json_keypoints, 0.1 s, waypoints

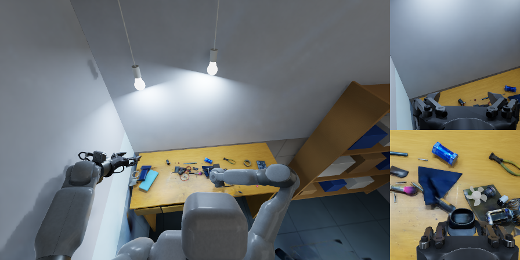R 526 -158 90, 45 -10 -89, 12 -98 17, 50. L 415 334 517, 78 -23 -59, -26 -97 3, 89. Camera -84 11 1212, 70 0 -71, 2 -100 1
{"right": {"points": [471.9, -146.8, 196.2, 521.4, -124.1, 83.7, 529.6, -192.6, 95.3]}, "left": {"points": [321.3, 361.3, 588.1, 400.5, 281.4, 519.1, 428.5, 387.1, 515.7]}}

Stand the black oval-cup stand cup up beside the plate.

{"right": {"points": [415.0, -96.0, 166.8, 468.5, -68.4, 58.8, 476.2, -127.3, 64.1]}}
